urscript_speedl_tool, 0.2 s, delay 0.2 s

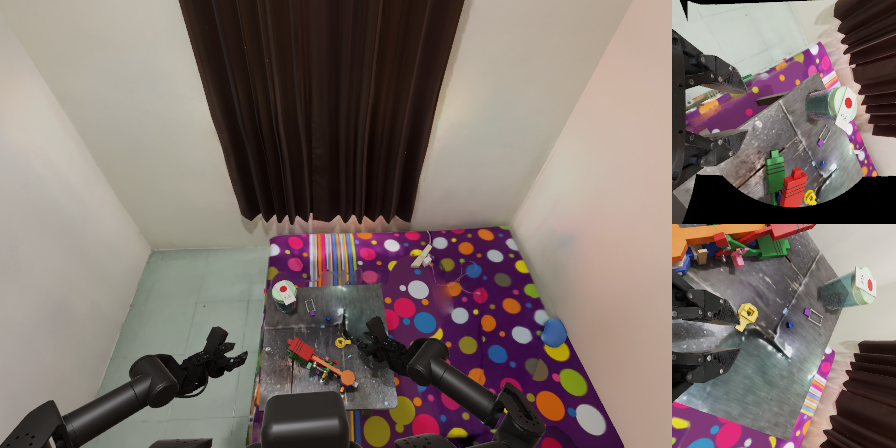R 130 1232 498, -40 74 54, 80 0 60, 30. L -306 1182 429, 32 76 56, 87 0 -50, 50. Camera 1335, 2 76 65, 100 -2 0

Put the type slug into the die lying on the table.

speedl(in_tool([0.084, -0.039, 0.207, 0.14, 0.09, -0.19]), a=5) # right
rq_move(170) # right
speedl(in_tool([0.000, 0.000, 0.000, 0.00, 0.00, 0.00]), a=5) # left
rq_move(136) # left
